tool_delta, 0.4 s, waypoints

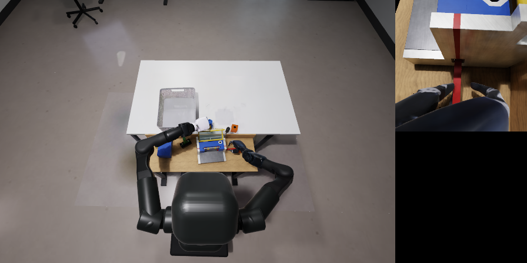R 253 1148 357, -54 84 -6, -13 -2 99, 25, tips -17 97 165, -19 141 179, -22 93 113, -40 97 114, -58 100 109. L 41 954 437, -12 93 36, 96 1 28, 0, tips -11 118 153, -11 146 160, 3 107 105, 22 112 108, 41 115 108. Camera 1116, 1 92 40, 100 -1 0

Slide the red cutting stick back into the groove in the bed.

R461495490498517503507t500500500i500500500 L500500500500500500500t500500500i500500500
